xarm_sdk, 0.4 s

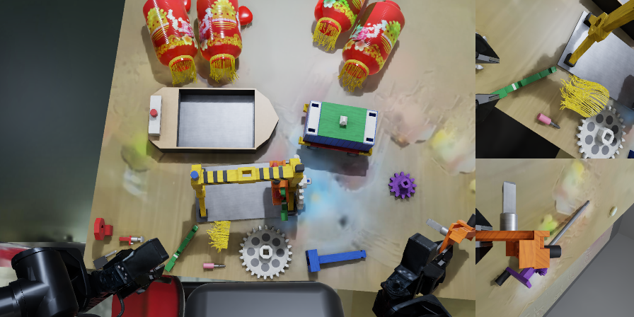R 209 -439 77, 49 -75 -44, -59 -66 46, 10. L 186 207 100, 28 -35 -89, -85 -53 -6, 34. Camera 155 20 1162, 24 0 -97, 0 -100 0
right.set_servo_cartesian([209.1, -439.5, 77.2, 134.0, -50.2, -3.1])
right.set_gripper_position(81)
left.set_servo_cartesian([186.0, 206.5, 99.8, -176.3, -26.7, -59.7])
left.set_gripper_position(274)

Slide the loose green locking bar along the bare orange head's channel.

right.set_servo_cartesian([209.0, -439.4, 77.1, 134.0, -50.2, -3.1])
right.set_gripper_position(0)
left.set_servo_cartesian([169.8, 211.1, 92.5, -180.0, -19.3, -43.8])
left.set_gripper_position(270)
